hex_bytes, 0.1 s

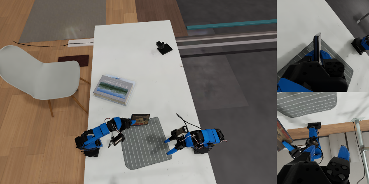R 125 792 131, -84 53 -11, 6 -12 -99, 48. L -37 835 269, 72 59 37, 68 -48 -56, 9. Camera 997, -2 88 48, 100 2 0

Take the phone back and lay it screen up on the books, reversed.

7FE7FC7FA80783380094F85678C812821887744FFF
